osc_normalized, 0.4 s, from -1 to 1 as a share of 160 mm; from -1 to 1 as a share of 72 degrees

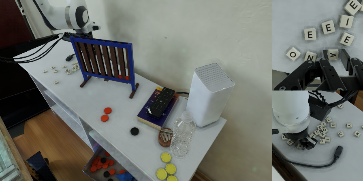R 589 243 16, 0 0 -100, -32 95 0, 30. Camera 181 -580 563, 49 54 -69, 71 -71 -5

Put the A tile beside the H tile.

[0.000, -0.003, 0.003, 0.000, -0.003, 0.000, 1.00]
